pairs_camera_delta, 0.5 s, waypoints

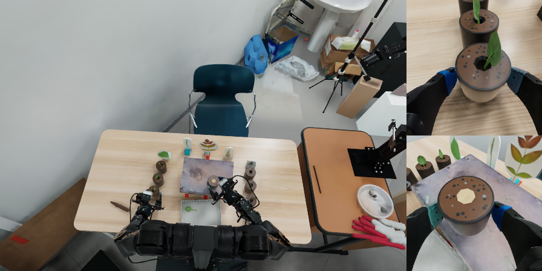R 50 230 1210, -65 -43 62, 73 -58 36, 58. L -259 301 1300, 20 -54 82, 97 22 -10, 63. Camera 1309, 2 -52 -85

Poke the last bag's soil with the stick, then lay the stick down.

R: position x=-25 y=+11 z=+31 rotation rx=+0.7 ry=-3.1 rz=-3.3 grip=-14 | L: position x=-1 y=+3 z=-9 grip=+19
